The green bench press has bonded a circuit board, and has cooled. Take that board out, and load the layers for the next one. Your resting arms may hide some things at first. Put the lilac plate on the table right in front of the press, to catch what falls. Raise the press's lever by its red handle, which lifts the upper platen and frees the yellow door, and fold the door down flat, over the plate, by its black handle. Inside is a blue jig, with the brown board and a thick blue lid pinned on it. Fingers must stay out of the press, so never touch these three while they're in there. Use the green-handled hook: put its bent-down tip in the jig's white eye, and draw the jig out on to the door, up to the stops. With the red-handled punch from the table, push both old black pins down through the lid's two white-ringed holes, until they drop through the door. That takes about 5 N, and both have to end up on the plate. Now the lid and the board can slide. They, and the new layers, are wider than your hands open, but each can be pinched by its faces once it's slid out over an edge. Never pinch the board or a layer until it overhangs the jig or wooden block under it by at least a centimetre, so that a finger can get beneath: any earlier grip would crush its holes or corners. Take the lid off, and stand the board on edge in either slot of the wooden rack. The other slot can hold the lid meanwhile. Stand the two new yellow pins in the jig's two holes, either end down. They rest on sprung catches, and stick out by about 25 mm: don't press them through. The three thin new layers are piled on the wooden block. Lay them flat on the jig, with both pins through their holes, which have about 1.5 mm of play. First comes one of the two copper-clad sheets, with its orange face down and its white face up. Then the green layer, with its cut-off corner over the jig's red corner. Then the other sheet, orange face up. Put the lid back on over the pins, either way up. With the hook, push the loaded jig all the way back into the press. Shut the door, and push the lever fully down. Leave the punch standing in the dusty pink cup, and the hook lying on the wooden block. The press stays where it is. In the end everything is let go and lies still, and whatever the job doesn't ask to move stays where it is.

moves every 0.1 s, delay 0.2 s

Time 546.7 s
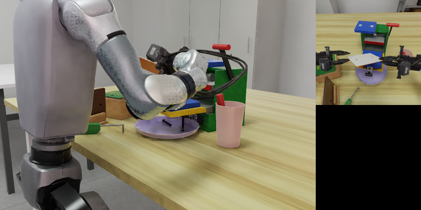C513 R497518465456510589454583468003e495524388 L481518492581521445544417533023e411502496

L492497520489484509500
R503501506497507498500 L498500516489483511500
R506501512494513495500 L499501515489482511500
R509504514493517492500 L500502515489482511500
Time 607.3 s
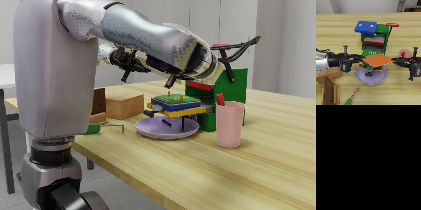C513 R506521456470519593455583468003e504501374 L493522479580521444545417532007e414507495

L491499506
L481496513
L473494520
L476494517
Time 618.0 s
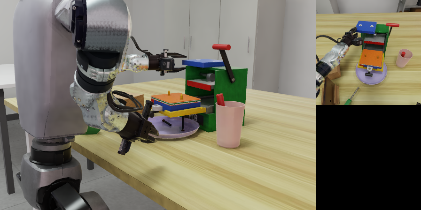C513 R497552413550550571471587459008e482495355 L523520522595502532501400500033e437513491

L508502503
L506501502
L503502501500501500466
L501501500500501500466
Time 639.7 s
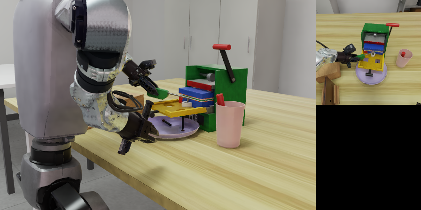C513 R497552413550550571471587459008e482495355 L500544497573562473533502594017e423508496

L511497508
L512497509
L511496508
L510496507
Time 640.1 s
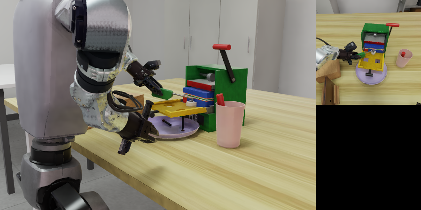C513 R497552413550550571471587459008e482495355 L503545499573563472533502594017e428508496

L511496507
L511496508
L509495506
L505496504
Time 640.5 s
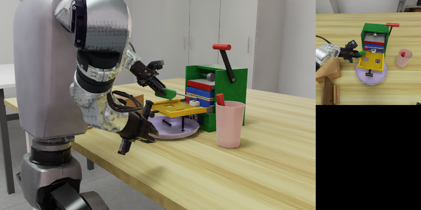C513 R497552413550550571471587459008e482495355 L506545501573562473533502594017e431508495

L504495503
L504495503
L504495504
L504495503
L503496503
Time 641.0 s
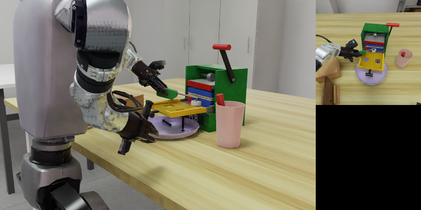C513 R497552413550550571471587459008e482495355 L507545501573563473533502594017e432508495

L502496502
L502497502
L501497501
L501498501
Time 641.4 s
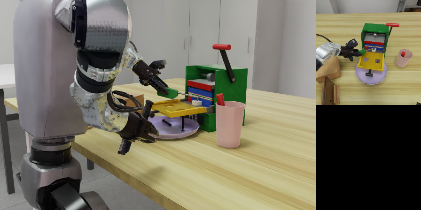C513 R497552413550550571471587459008e482495355 L507544502573563473533502594017e433507495

L501498501
hold
hold
hold
hold
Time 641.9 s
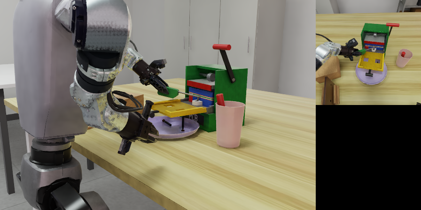C513 R497552413550550571471587459008e482495355 L507544502574562474533501594017e433507495

L502500501
L503500502
L505500503
L505501502
L506501502
L500500500500500500490
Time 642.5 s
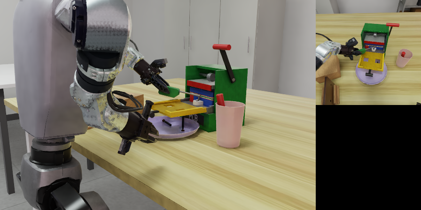C513 R497552413550550571471587459008e482495355 L508543503574562473533502594017e434507495

L500500500
hold
hold
hold
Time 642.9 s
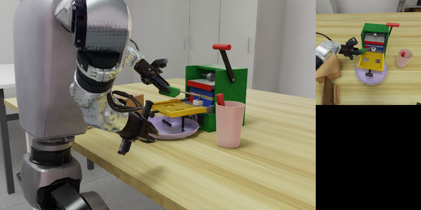C513 R498552413550550571471587459008e482495355 L508543503573562473534502594017e435507495

L499501499
L497501499
L498495499
L498489499
L498486498
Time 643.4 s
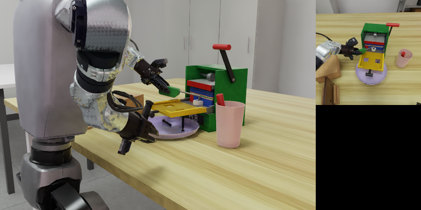C513 R498552413550550571471587459008e482495355 L508543503574562474533501594017e434507495

L498485497
L490490491498502501490
L484494488497502502490
L476496492495498497490
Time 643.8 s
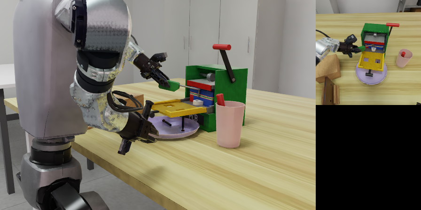C513 R498552413550550571471587459008e482495355 L508538504574562475532500595017e432505496

L471496498492494493490
L469497510492491490490
L474493517493490487490
L482494516495492490490
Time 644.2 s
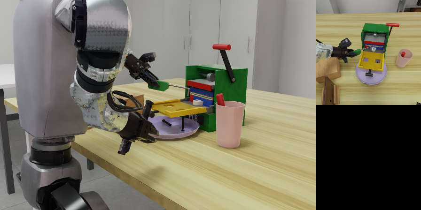C513 R498552413550550571471587459008e482495355 L498538504577559477526504596017e422506496

L480495517497491492490
L475499520498490494490
L469502522498489495490
L468501521499490496490
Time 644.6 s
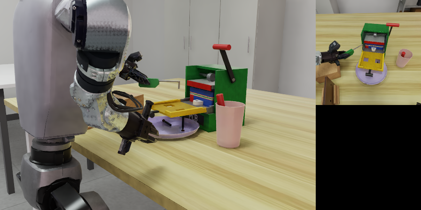C513 R498552413550550571471587459008e482495355 L490538511586549485514505599017e412508494

L466502522499489497490
L466502521500489498490
L465502519501490499490
L463502518501490500490
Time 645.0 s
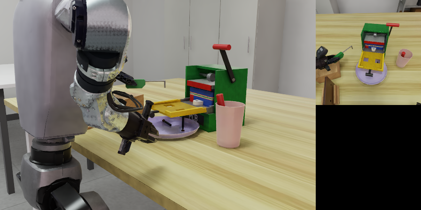C513 R498552413550550571471587459008e482495355 L478539519589546497500506600017e403507491

L462502517501490500490
L465502515502491501490
L469501513502493501490
L474502510501494501490
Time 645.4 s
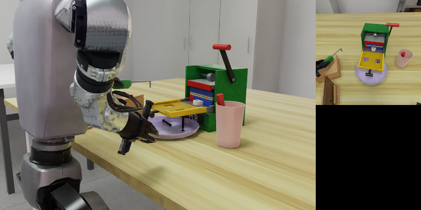C513 R498552413550550571471587459008e482495355 L465541525588546510487503599017e396505488

L478503507500495501490
L481503505500496502490
L485503504500497502490
L489506502
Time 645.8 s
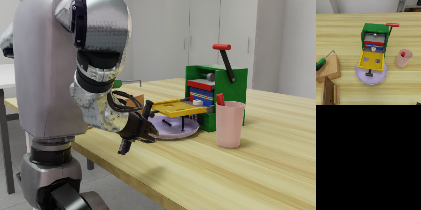C513 R498552413550550571471587459008e482495355 L458541528587546518480501598017e393503485

L492510500
L492513499
L492516497498500502490
L492516496498500503490
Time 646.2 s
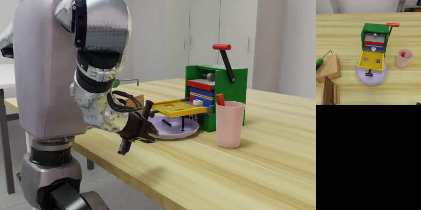C513 R498552413550550571471587459008e482495355 L456541530587545521477499597017e392503485

L493514496498501503490
L494511496498501503490
L494510496498501502490
L494509495497501502490
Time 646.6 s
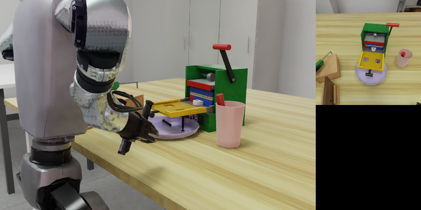C513 R498552413550550571471587459008e482495355 L455543531586545522476499597017e392505484

L494508495497501503490
L494508495498501503490
L494508495498501503490
L496505496
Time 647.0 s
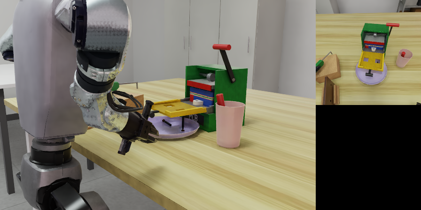C513 R498552413550550571471587459008e482495355 L455544531586545522476499597017e393505484

L498503498
L499502499
hold
hold
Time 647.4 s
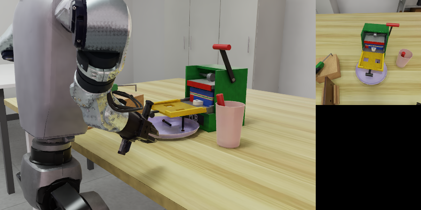C513 R498552413550550571471587459008e482495355 L454545529586547520477500597017e392505484

hold
L499503501
L499506501
L499506501
L500507500499501500490
L500507500
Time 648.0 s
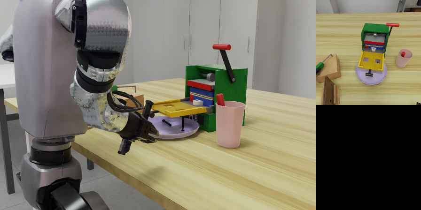C513 R498552413550550571471587459008e482495355 L453547530585548520477500597017e393506484

L501508500
L500509499
L500500500
L500500500500500500490
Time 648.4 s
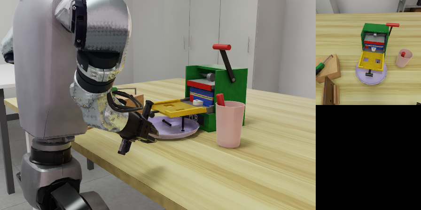C513 R498552413550550571471587459008e482495355 L454548530586547520478500598017e394507484

hold
hold
hold
hold
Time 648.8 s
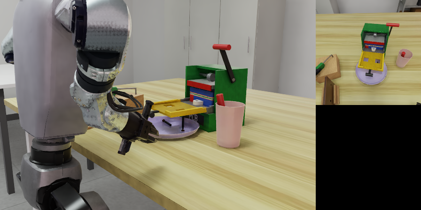C513 R498552413550550571471587459008e482495355 L454548530586548519478500598017e394507484

hold
hold
L500500500500500500522
L500500500500500500522
L499494500500500500517
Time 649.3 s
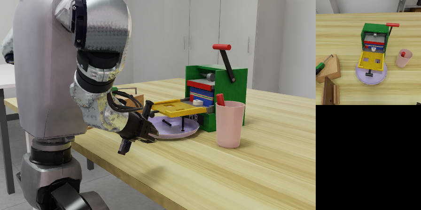C513 R498552413550550571471587459008e482495355 L454548530586547519478500598019e394507484

L498487500
L498475498
L501465497
L514469488500498496486
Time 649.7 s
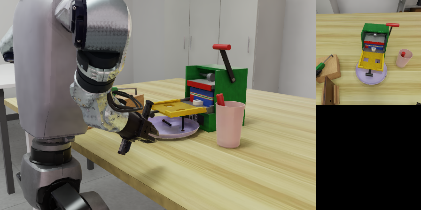C513 R498552413550550571471587459008e482495355 L453547530585548519478500598037e393506484

L527476481500497494486
L534480476501496494492
L523486483501498497500
L522490480501497497476
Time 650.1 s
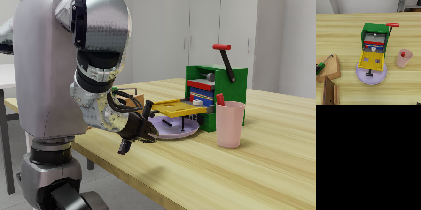C513 R498552413550550571471587459008e482495355 L457538526586546522475500597024e389500483

L523493478501495497476
L529493470500495496490
L519497478499497498500
L516502475499496498500
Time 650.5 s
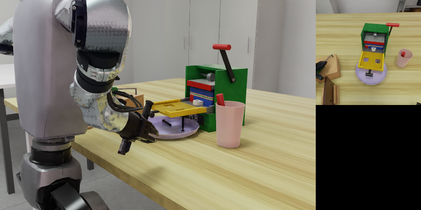C513 R498552413550550571471587459008e482495355 L466534519587542528470499595000e389501483

L516506470500493498500
L521507462501492497500
L513505473501496499500
L511509472501495500500
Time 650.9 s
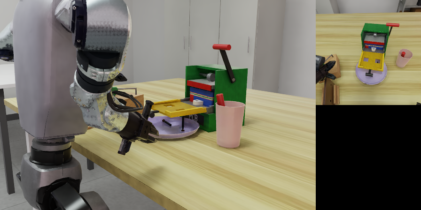C513 R498552413550550571471587459008e482495355 L472534511586538535462501593000e391506482

L511512469501493500500
L515513460501492498500
L509510471502495500500
L508514473503497498500
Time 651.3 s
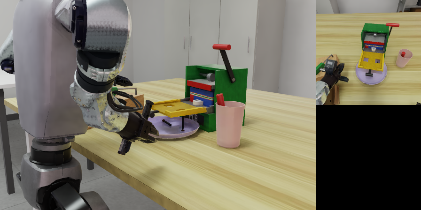C513 R498552413550550571471587459008e482495355 L477537501583536543453502588000e394515479

L510519471503497496500
L513522468503497494500
L511525475505500494500
L508525482506503493500
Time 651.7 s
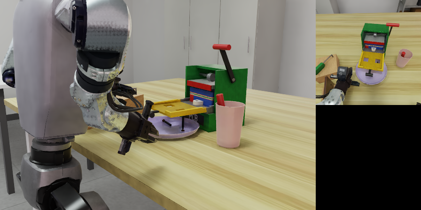C513 R498552413550550571471587459008e482495355 L481543492581532550447502585000e398524473

L507523487506505493500
L507518488504505493500
L506514488503505494500
L505508489502504495500
